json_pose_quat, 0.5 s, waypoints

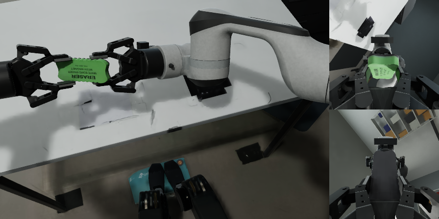R 633 140 281, -16 95 29, -58 15 -80, 48. L 636 211 292, 19 -94 -28, 58 -12 80, 47. Camera 209 86 769, 50 -12 -86, -24 -97 0
{"right": {"position": [0.633, 0.140, 0.281], "rotation": [0.746, -0.584, 0.125, 0.293], "gripper": 0.048}, "left": {"position": [0.636, 0.211, 0.292], "rotation": [0.589, 0.740, 0.303, -0.113], "gripper": 0.047}}

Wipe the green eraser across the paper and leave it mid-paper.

{"right": {"position": [0.633, 0.142, 0.286], "rotation": [0.686, -0.711, -0.142, 0.058], "gripper": 0.009}, "left": {"position": [0.630, 0.214, 0.287], "rotation": [0.712, 0.682, 0.071, 0.152], "gripper": 0.008}}
